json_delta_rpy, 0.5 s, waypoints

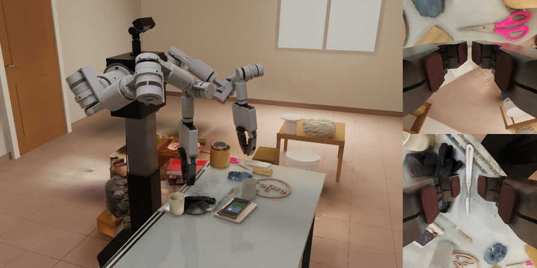R 342 -204 80, -1 0 -100, -61 79 1, 41. L 527 218 78, 12 10 -99, -76 65 -3, 21. Camera 939 -1681 895, -32 88 -34, 94 34 0

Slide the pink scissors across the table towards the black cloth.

{"right": {"position": {"x": -0.3, "y": -0.9, "z": 0.3}, "grip": 0.40}, "left": {"position": {"x": 1.9, "y": 0.7, "z": -16.0}, "rotation": {"roll": 2.1, "pitch": -1.2, "yaw": -1.2}, "grip": 0.18}}
